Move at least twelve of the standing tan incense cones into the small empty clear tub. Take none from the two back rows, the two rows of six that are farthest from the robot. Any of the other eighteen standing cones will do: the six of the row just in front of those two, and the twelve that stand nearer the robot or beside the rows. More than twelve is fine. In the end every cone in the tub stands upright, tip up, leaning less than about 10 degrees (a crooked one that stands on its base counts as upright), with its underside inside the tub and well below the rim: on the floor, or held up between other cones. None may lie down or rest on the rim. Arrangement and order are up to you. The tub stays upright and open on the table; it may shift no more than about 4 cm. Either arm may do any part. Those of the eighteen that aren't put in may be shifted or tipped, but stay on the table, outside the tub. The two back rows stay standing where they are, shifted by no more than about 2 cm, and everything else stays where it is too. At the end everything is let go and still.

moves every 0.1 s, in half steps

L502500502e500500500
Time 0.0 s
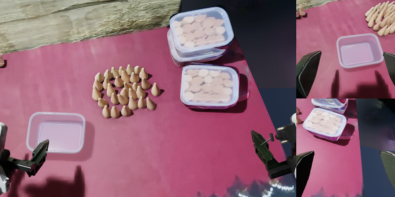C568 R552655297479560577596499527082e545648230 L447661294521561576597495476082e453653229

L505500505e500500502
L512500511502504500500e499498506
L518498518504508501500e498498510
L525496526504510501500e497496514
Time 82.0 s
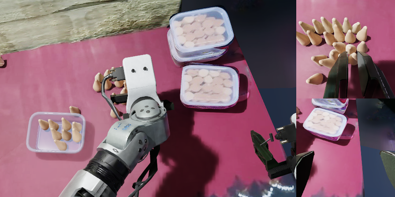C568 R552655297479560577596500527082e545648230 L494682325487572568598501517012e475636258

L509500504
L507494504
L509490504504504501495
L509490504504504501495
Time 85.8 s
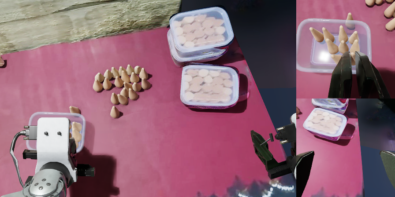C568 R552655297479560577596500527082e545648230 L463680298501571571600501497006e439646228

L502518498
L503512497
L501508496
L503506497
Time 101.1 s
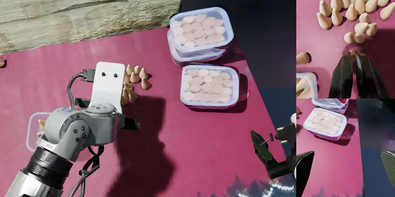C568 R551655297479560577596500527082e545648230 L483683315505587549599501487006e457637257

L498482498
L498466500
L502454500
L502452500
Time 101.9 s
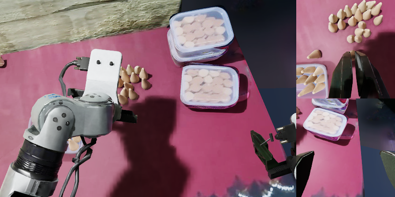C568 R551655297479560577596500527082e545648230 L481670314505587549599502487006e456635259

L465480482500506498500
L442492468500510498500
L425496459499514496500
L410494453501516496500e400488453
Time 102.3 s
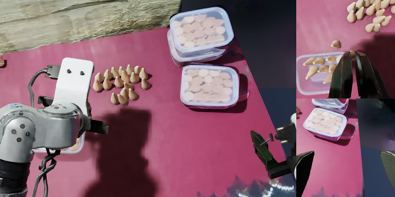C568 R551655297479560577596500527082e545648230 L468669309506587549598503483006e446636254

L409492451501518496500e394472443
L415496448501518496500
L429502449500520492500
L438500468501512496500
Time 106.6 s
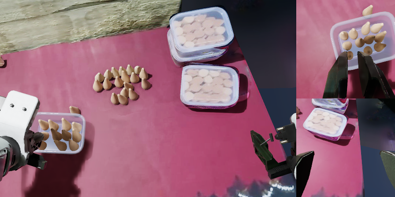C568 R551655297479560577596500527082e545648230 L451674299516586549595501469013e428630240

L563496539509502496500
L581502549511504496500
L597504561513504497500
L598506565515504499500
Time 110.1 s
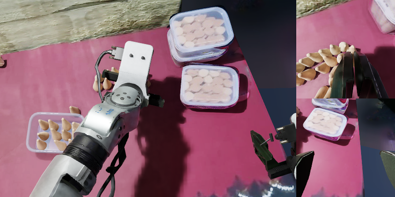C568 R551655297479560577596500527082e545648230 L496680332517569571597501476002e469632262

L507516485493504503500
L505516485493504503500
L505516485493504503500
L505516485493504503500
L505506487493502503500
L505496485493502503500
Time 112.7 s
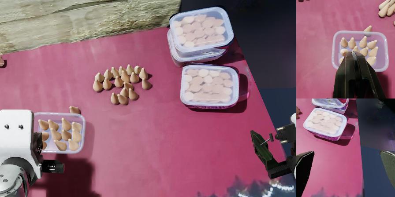C568 R551655297479560577596500527082e545648230 L451669297502571571600500497000e431640227

L493504496
L493502496
L493504496
L493504496
L493504496
L493504496
L493504496
L493504496
L493504496
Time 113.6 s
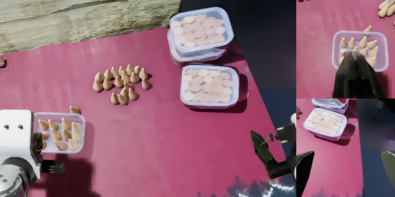C568 R551655297479560577596500527082e545648230 L451669297502571571600500497000e431640227

L495504497
L497502497
hold
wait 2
L516502510500504500514
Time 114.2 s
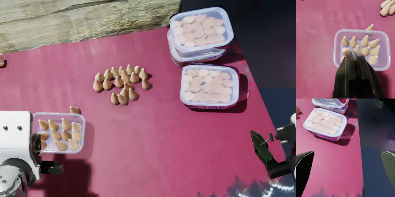C568 R551655297479560577596500527082e545648230 L451669297501571571600501497002e432641228

L532504522500508500514
L565514541502516500509
L585522550502520500500
L603526562502524500500
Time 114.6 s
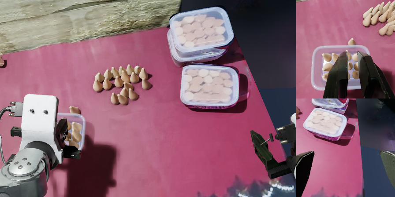C568 R551655297479560577596500527082e545648230 L462670306509568573599500488013e437642236

L608528567502526500500
L612532568502528502500
L612534568503528503500
L604530564503528503500
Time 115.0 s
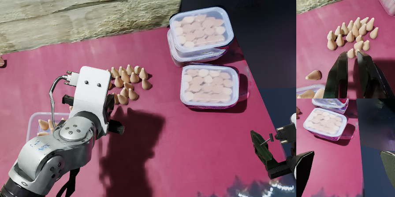C568 R551655297479560577596500527082e545648230 L483673319522566572596499472013e448641249

L597528563503526505500
L571522549503518505500
L552518534503514505500
L525510518502508502500
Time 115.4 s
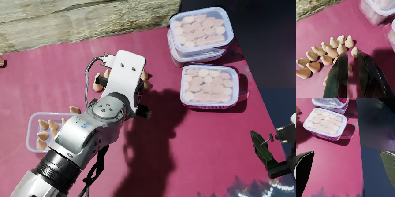C568 R551655297479560577596500527082e545648230 L495677327529565570593500462013e458637257

L514500509
L509494504
L511490505
L511490505
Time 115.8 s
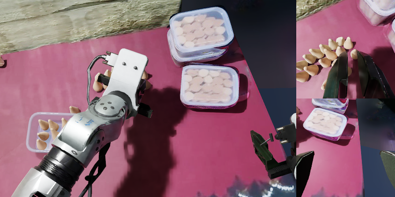C568 R551655297479560577596500527082e545648230 L495678328529566570592500462013e459637258

L510492502
L508494502
L508494502
L508494502
L508492502
L508492502
L508494502
L506494501
L506496501
L506496501
L504496501
L506496501
L506496501
L506496501
L506494501
L506494501
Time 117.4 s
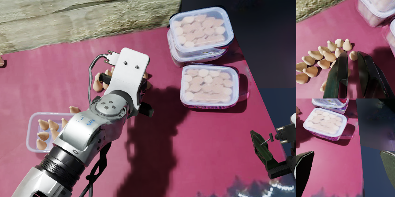C568 R551655297479560577596500527082e545648230 L496677328529565570592500461013e460636258

L504496501
L504498501
L504498501
L502498500
L502496500
L504496501
L502496500
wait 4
L505508507
L508520512
L505530513
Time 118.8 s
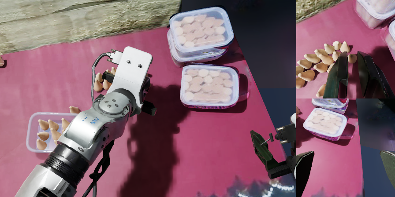C568 R551655297479560577596500527082e545648230 L497678329530565570592500460013e462636259

L502534511
L499528506
L495522503
L498512502
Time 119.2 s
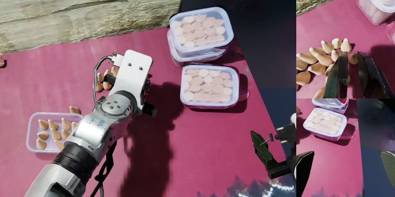C568 R551655297479560577596500527082e545648230 L497683330530565570592500461013e465635260

L500504500
L502500500502500502495
L502500500502500502495
L500502498500500502494
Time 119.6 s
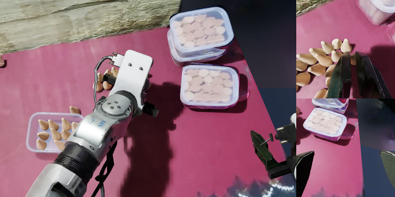C568 R551655297479560577596500527082e545648230 L497683330530565570592500461007e466635260

L502502498500502500495
L502502498500502500495
L500502500500500500495
L498502500500500502495
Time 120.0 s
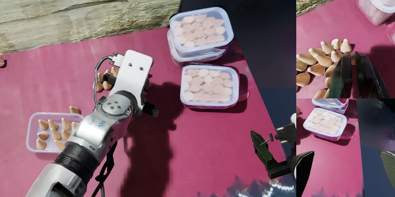C568 R551655297479560577596500527082e545648230 L497683330530565570592500461006e465635260

L500492500500500502504
L500482498
L502466498
L505460497
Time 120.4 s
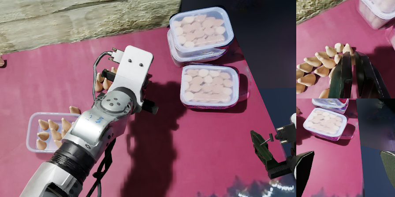C568 R551655297479560577596500527082e545648230 L497679331529565571592502461006e463635260

L500458492
L494458488498498498500
L480460479498494498500
L470464469498492498500
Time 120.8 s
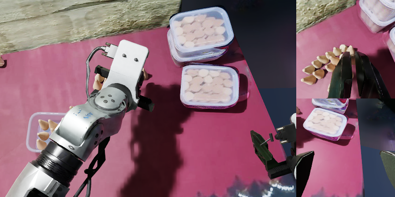C568 R551655297479560577596500527082e545648230 L494672328526565571593503463006e458636258

L443472452499486496500
L425478440499482496500
L409482430501478496500
L406480428503476495500
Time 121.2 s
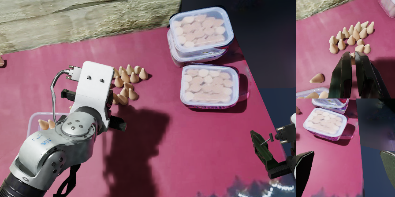C568 R551655297479560577596500527082e545648230 L478671317517566573597503475006e446641248

L398482426503476495500
L395482427503474495500
L400484433505476497500
L405488438505476497500
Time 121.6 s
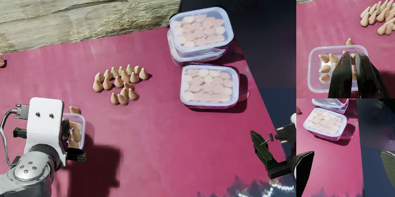C568 R551655297479560577596500527082e545648230 L459670303506566575599502489006e435642232

L426490455505480497500
L445492469505486497500
L470494487503492497500
L483496494
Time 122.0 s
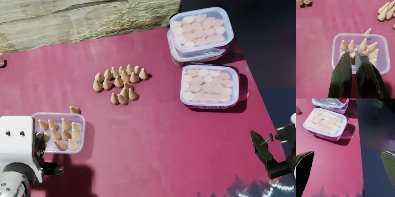C568 R551655297479560577596500527082e545648230 L451669298501565576600502497006e431641224

L492500498
L493502496
L493504496
L493504496
L493504494
L493504494
L493504496
L493504496
L493504494
L493504494
L493504494
L493504494
L493506494
L492520492
L490536492
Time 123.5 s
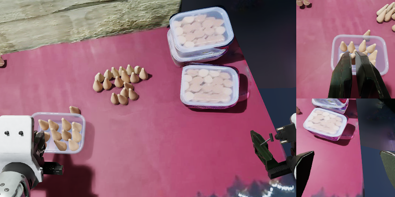C568 R551655297479560577596500527082e545648230 L451670298502564577600500497006e432641224

L491550494
L495552497
L495548493
L494544488498500502500
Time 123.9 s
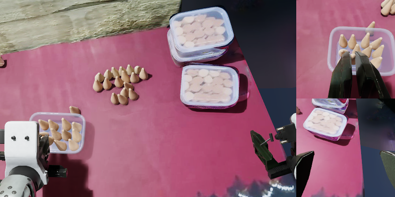C568 R551655297479560577596500527082e545648230 L452677298502564577600500497006e433643222

L494536488
L496530491
L495522493
L495518493
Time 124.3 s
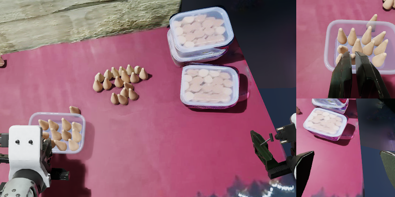C568 R551655297479560577596500527082e545648230 L452680298503564577600500496006e434644221

L494514492
L494512492
L494510490498498502514
L494510490498498502506
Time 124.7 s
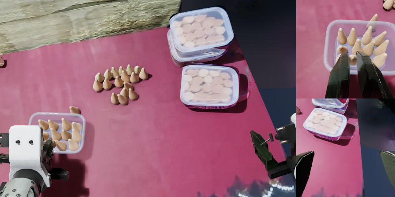C568 R551655297479560577596500527082e545648230 L452680298503563577600500496012e434644221

L494510490
L496510491
L496512491
L494512490
